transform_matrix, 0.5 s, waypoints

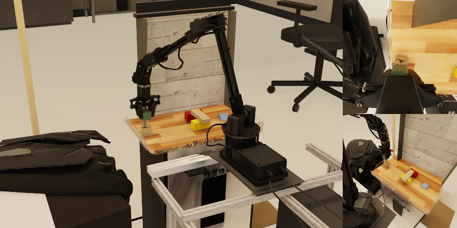R 290 162 76, 1 1 -100, -2 -100 -1, 27. Camera -925 641 639, 83 -39 -40, -43 -90 0
matrix: 1.000 -0.016 0.009 0.290 -0.016 -1.000 0.009 0.162 0.009 -0.009 -1.000 0.076; gripper: 0.027

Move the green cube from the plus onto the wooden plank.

matrix: 1.000 -0.013 0.009 0.289 -0.013 -1.000 0.010 0.153 0.009 -0.010 -1.000 0.094; gripper: 0.016
